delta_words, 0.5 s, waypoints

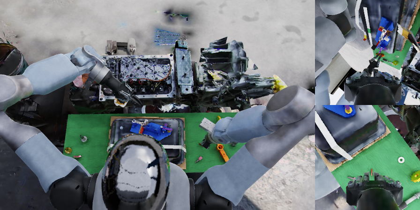R 241 1184 288, -12 99 7, 56 1 83, 15. L -60 945 391, 76 45 -47, 18 55 82, 14. Camera 1726, 1 92 38, 100 -1 0

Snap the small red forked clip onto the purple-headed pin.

R right 5 down 24 away 1 cw 1 tipright 1 close 1 L left 12 up 19 away 5 tipaway 5 cw 5 tipright 7 close 1
